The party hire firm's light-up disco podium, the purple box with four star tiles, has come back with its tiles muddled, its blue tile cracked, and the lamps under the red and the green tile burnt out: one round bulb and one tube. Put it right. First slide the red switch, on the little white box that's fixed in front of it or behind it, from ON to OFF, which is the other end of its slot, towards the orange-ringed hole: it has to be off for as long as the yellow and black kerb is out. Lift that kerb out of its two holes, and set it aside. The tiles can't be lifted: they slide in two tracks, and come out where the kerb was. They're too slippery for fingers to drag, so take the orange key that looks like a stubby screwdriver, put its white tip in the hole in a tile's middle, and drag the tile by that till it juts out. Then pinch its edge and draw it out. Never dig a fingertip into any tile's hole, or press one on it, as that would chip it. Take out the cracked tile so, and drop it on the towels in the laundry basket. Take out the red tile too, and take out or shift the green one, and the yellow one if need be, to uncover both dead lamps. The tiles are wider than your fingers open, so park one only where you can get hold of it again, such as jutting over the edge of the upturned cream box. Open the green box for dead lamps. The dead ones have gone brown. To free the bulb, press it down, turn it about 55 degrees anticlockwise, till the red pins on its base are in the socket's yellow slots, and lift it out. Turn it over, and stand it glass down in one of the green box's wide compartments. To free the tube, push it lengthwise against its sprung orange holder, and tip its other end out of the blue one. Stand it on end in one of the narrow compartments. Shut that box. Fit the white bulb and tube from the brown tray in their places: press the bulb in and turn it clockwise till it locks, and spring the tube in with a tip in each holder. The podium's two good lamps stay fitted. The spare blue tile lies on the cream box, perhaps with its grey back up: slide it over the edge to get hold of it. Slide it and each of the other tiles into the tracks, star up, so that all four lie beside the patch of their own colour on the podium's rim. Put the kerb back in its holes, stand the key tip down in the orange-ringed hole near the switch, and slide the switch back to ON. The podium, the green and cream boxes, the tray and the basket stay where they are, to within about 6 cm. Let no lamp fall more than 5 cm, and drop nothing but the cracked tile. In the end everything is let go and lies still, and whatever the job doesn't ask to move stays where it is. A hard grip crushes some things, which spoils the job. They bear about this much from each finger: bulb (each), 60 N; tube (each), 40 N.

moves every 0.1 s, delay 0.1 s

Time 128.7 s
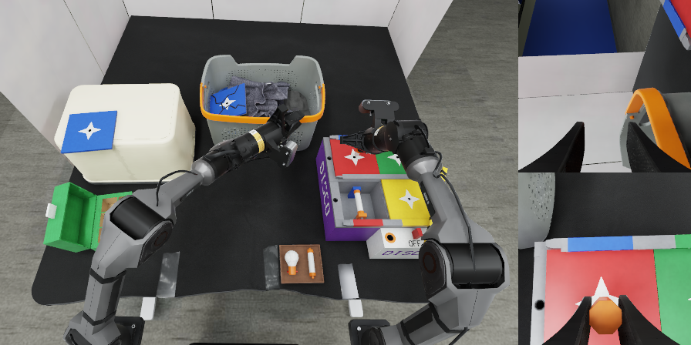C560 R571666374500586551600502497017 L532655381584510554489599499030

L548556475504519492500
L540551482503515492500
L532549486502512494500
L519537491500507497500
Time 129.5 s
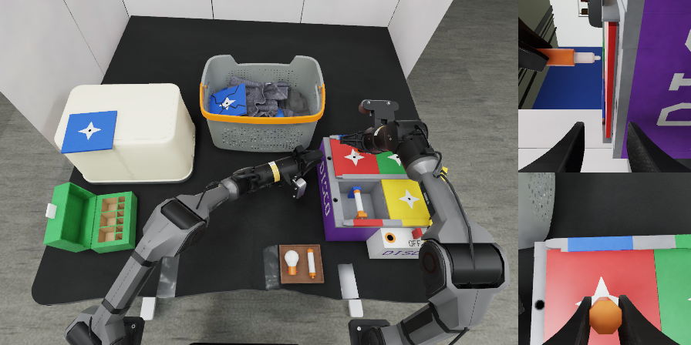C560 R571666374500586551600502497017 L549682371595501533498600502030

L503504497
L503504497
L503504497
L503504497
L502504498
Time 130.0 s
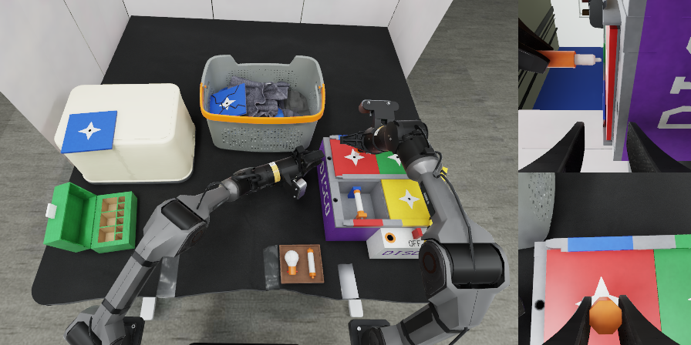C560 R571666374500586551600502497017 L549682370595500532499600502030

L500503499
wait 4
R499502500 L501501501
R499505501499500499490 L502501501499499501500
R499505501
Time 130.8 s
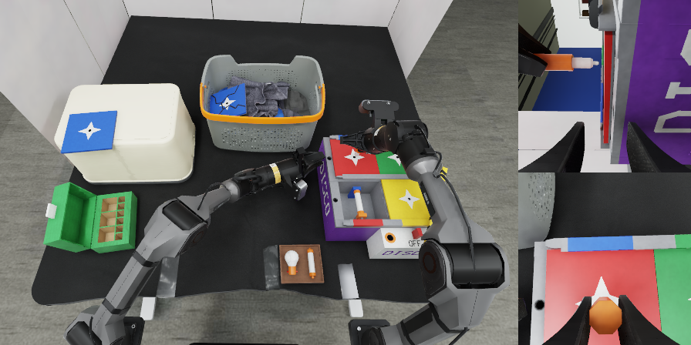C560 R571666374500586551600502497017 L550682370595500532499600502030

R499503501
hold
hold
R501502501
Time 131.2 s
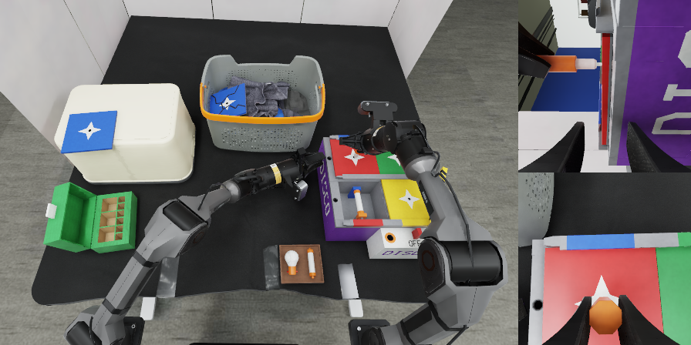C560 R571667374500587550600502497017 L550683370595501532498600502030

R501504501
R501504501 L500498500
R500503500
R497503499
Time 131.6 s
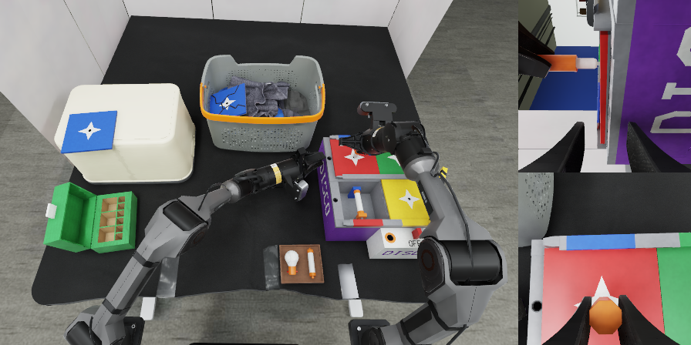C560 R571668374500586550600502497017 L550683370594502533498600502030

R493503499501499500490
R485502499
R479501499
R469500498
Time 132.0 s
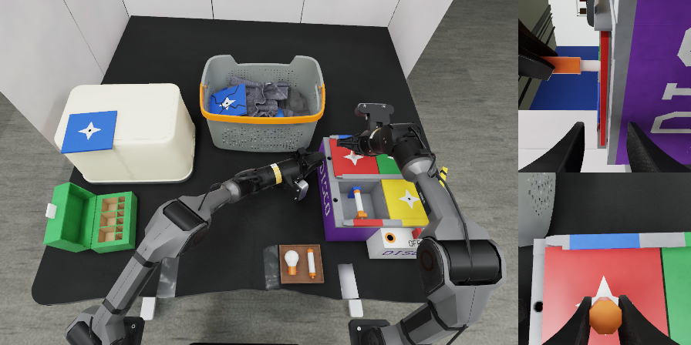C560 R569669374500586551600501497017 L550683370594502533498600501030

R463500498
R463501498
R466500498
R477501498
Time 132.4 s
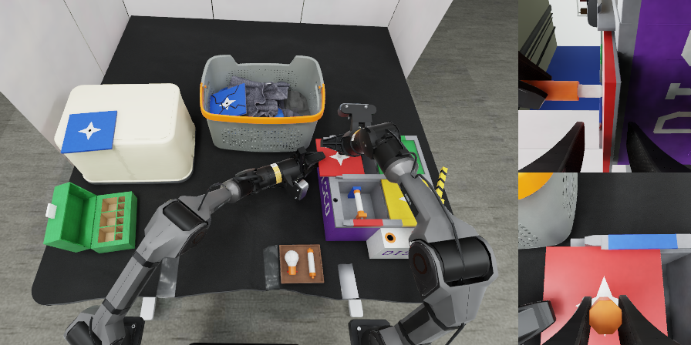C560 R559669374500586552600501498017 L550682370594501533498600502030

R486501499
R494497499
R498494499
R499485499
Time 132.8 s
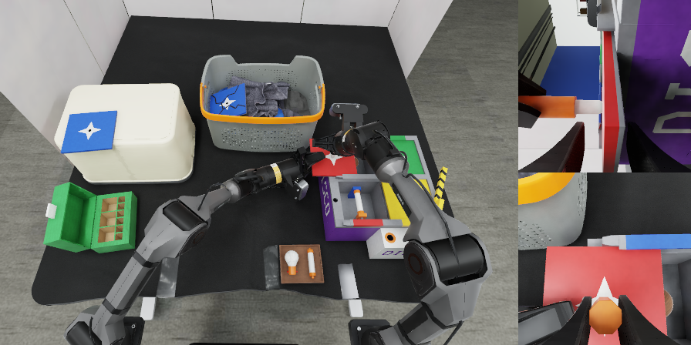C560 R555669374501586552600501498017 L550683370594502533498600501030

R501476499
R500478498 L500500500500500500471
R500484498 L500500500500500500471
R500491497 L500500500500500500486
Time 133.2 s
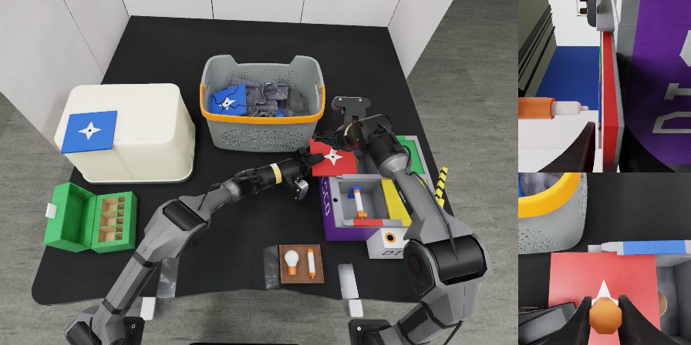C560 R555664375501586551600501497017 L550683370594502533498600501011

R500493498 L500500500500500500494
R500494498 L500500500500500500494
R500494498 L500500500500500500494
R500495498
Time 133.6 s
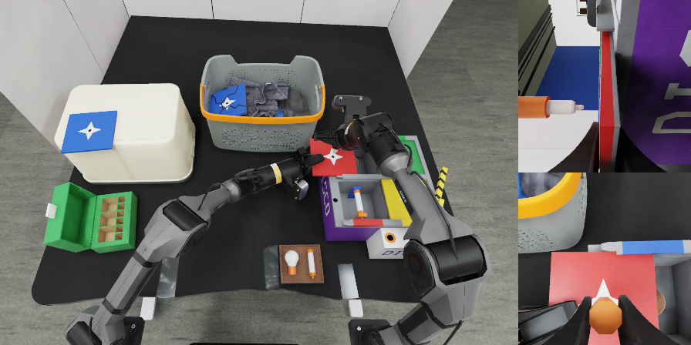C560 R555663375501586551600501497017 L550683370594502533498600501007

R500495498
R500495499
R500495499
R500496499
R500497499
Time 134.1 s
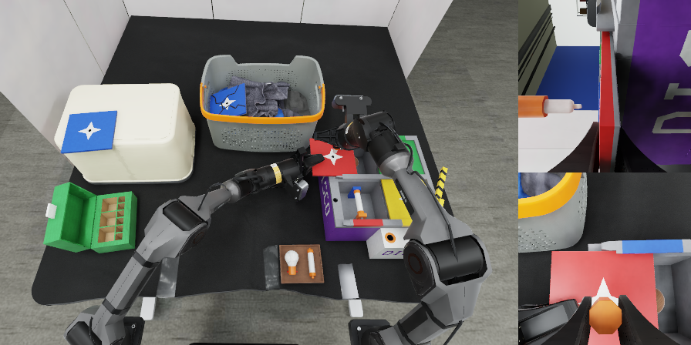C560 R555663374501586551600501497017 L550683370594502533498600501007

hold
hold
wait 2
R503494492 L494500501
R506488484501500501490 L488500501
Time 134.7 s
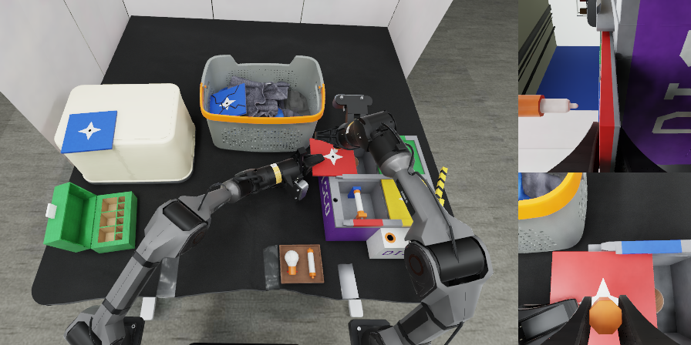C560 R555662374501586551600501497017 L550683370594502533498600501007

R513482463 L479501500501499500494
R518480446500498500490 L472502498
R522485434 L469502498
R522490430498498499490 L470501498
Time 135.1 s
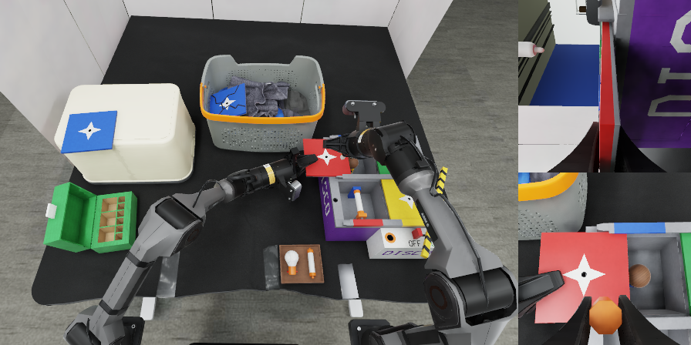C560 R558654361499585553600502499017 L544682370594502534498600501007

R518500443497498499490 L478500499
R513507456496498499490 L486499499
R507510476497499500490 L486496500502500503494
R504509489 L483492500501500505494
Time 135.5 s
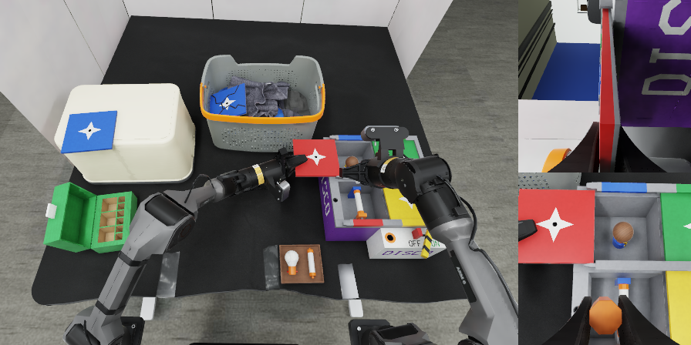C560 R563651343498585552600501501017 L537682369594502534498600500007

R502507497 L480489500501500506494
R501505499 L480487500501500506494
R501505499 L485487499501500504494
R501505500 L490486498
